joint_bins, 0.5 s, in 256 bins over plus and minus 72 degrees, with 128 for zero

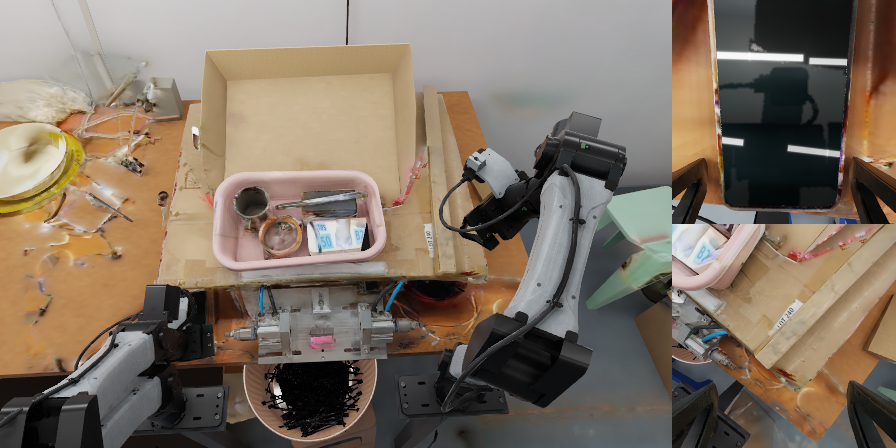R joints -27 74 90 -92 -24 -65, 226 -309 333, 39 26 -88, 64 -77 5, 89. L joints -1 52 6 -29 -2 -8, 135 274 14, 26 4 -96, 13 -99 0, 97. Camera -178 -35 910, 57 -3 -82, -5 -100 0

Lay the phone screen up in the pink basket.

128 128 128 128 128 128 231 128 127 128 128 128 127 141
